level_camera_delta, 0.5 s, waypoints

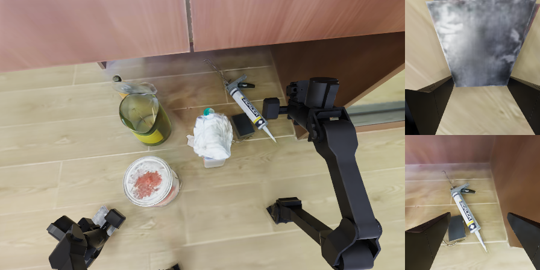R 267 545 324, -4 67 74, 100 0 6, 86. L -358 792 -103, -4 100 2, 57 0 82, 74. Camera 828, -1 94 35, 100 1 0

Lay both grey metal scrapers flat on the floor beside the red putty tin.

L501511500500501499484
